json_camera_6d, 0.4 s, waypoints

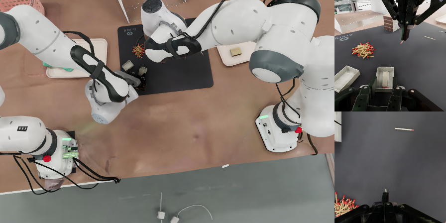R -49 -274 1079, 1 24 97, 55 81 -21, 1. L -136 -189 1105, 38 -63 67, 90 42 -12, 32. Camera 1040, -1 -25 -97
{"right": {"position": [-0.049, -0.274, 1.079], "rotation": [0.837, -0.533, 0.123, 0.547, 0.810, -0.210], "gripper": 0.001}, "left": {"position": [-0.136, -0.189, 1.105], "rotation": [0.209, -0.649, -0.731, 0.900, 0.420, -0.115], "gripper": 0.032}}

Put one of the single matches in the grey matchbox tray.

{"right": {"position": [-0.107, -0.246, 1.076], "rotation": [0.453, -0.865, 0.214, 0.891, 0.437, -0.119], "gripper": 0.000}, "left": {"position": [-0.137, -0.188, 1.104], "rotation": [0.209, -0.645, -0.736, 0.900, 0.421, -0.114], "gripper": 0.032}}
